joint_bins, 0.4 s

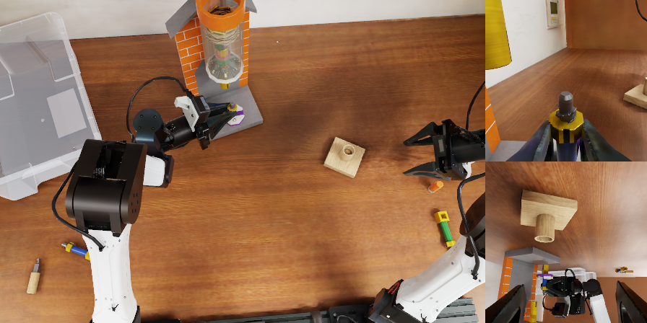R joints -37 113 88 -86 -41 56, 305 -338 134, 16 69 -71, -98 20 -3, 60. L joints -11 133 60 76 60 0, 455 23 107, 35 -94 3, -94 -35 -1, 19. Camera 23 29 893, 37 -3 -93, -8 -100 0

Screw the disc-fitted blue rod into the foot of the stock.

128 128 128 128 128 128 156 132 131 142 114 131 130 15
